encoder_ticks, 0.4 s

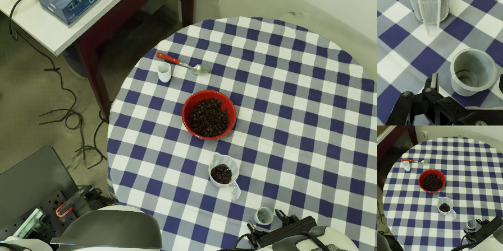R joints -38 53 -1 -90 46 114 37, 552 -250 34, 18 69 -70, 97 -26 0, 80. Camera 346 -188 928, 21 29 -93, 80 -60 0
1621,2655,2033,1019,2567,3348,2470,80

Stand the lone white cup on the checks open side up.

1597,2617,2000,1053,2540,3261,2489,80
